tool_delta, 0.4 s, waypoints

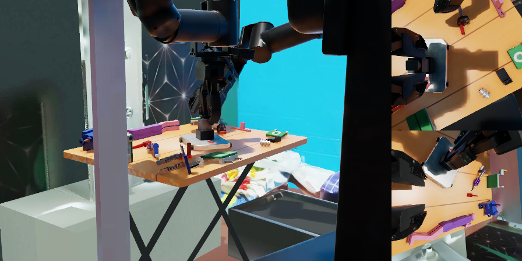R 13 240 1500, -48 70 -53, -74 0 67, 37. L 37 241 1362, 0 100 0, 33 0 -94, 30. Camera 311, 0 20 98, 100 0 0

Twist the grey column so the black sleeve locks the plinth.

R500500500500500500501 L500498500500500501513
